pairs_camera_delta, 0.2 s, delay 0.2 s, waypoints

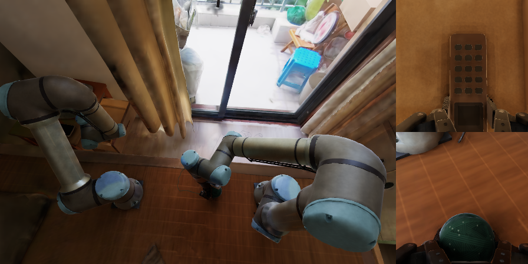R 86 299 938, 38 63 67, -51 75 -42, 62. L -607 35 1268, 0 35 94, 99 16 -6, 50. Camera 1349, 2 -47 -88

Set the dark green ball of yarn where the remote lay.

R: position x=-1 y=-1 z=+0 rotation rx=+0.0 ry=-0.1 rz=+0.0 grip=-41 | L: position x=+0 y=+1 z=+1 rotation rx=+0.1 ry=+0.0 rz=-0.1 grip=+13
